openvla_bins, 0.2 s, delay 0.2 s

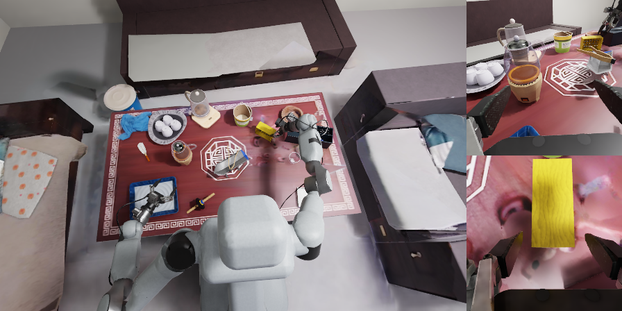R 267 -161 1476, -42 6 91, 55 -78 31, 78. L -353 151 1224, 45 -69 56, 88 44 -17, 96. Camera 1411, 0 -37 -93

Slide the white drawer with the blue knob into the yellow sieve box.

125 129 135 128 128 128 198 128 128 128 128 128 128 243
